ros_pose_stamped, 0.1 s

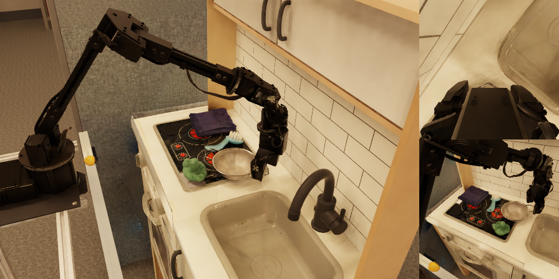R 401 -113 111, 1 0 -100, -76 -65 -1, 56. Camera 90 -654 592, 28 78 -56, 94 -34 0
pose: {position: {x: 0.4010, y: -0.1131, z: 0.1111}, orientation: {x: -0.907, y: 0.421, z: -0.004, w: 0.002}}
gripper: {position: 0.0560}

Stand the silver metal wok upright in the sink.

pose: {position: {x: 0.3995, y: -0.1122, z: 0.0987}, orientation: {x: -0.908, y: 0.420, z: 0.003, w: 0.002}}
